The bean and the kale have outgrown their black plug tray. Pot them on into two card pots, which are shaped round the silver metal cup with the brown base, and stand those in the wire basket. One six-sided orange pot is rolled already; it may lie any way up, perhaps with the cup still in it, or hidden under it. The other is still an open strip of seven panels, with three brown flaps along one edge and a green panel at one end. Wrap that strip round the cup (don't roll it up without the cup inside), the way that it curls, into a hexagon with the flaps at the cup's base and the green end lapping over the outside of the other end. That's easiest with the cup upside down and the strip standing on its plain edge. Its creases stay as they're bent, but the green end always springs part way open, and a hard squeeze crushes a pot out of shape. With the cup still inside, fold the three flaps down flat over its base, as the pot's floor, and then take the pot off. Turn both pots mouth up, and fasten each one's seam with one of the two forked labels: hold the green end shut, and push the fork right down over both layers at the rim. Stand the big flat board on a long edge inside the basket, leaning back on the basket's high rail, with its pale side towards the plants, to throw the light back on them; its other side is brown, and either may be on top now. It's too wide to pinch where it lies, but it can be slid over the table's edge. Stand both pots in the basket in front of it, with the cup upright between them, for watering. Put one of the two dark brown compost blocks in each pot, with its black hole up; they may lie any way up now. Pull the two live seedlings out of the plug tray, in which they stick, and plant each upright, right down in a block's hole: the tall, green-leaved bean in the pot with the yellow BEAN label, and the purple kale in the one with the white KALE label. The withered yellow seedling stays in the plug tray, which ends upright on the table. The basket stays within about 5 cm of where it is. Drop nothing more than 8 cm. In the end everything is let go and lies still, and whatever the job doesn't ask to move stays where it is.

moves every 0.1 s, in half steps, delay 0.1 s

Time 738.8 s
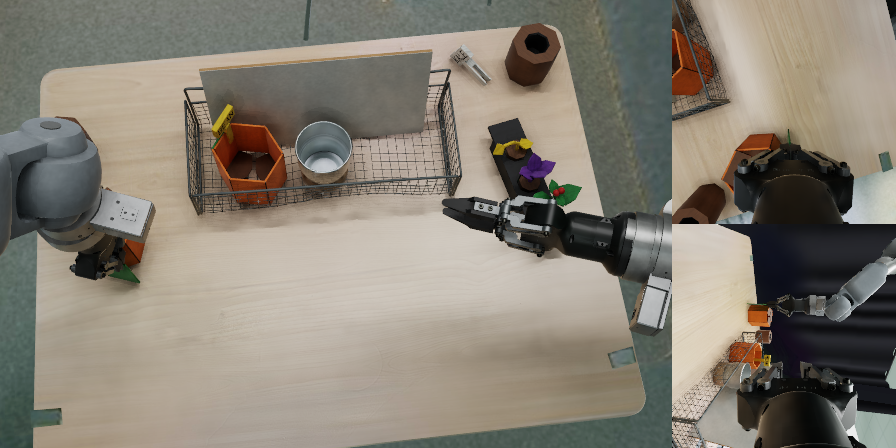C571 R525712330404511525488401499026e631620291 L428753323502600499479499402002e388616274

L516428497
L518436498498498496499
L541448495493492489499
L557458491485484487499
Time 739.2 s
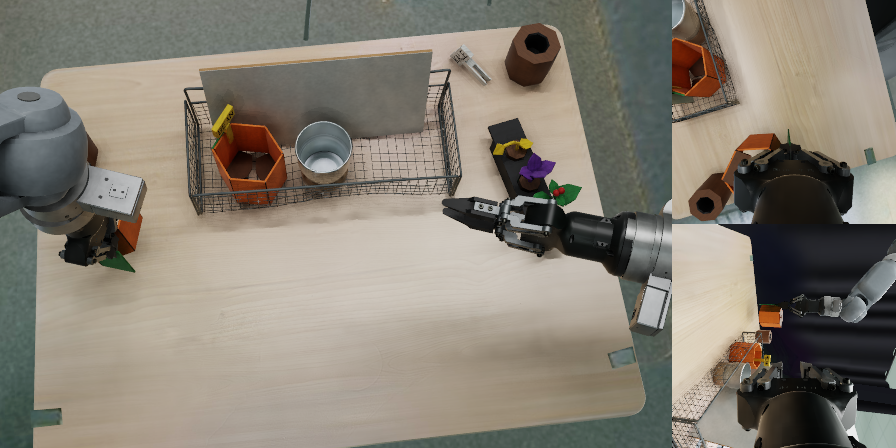C571 R525712330404511525488401499026e631620291 L429740323503600498481499402002e385609270

L550468496489486489499
R497498530504498498500 L544470502491488489499e504508504
R495494560510498499500 L547470496487486489499e503510506
R491490578514498499500 L552468498487486487499
